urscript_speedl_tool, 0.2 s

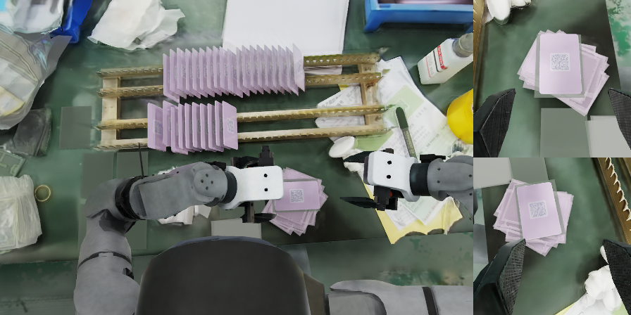R 190 589 77, -70 70 10, 14 0 99, 60. L 62 603 57, 69 72 1, 3 -1 -100, 75. Camera 696, 0 98 19, 100 0 0

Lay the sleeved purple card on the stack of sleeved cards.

speedl(in_tool([0.000, 0.000, 0.000, 0.00, 0.00, 0.00]), a=5) # right
rq_move(67) # right
speedl(in_tool([0.009, 0.000, 0.004, 0.00, 0.00, 0.00]), a=5) # left
rq_move(19) # left
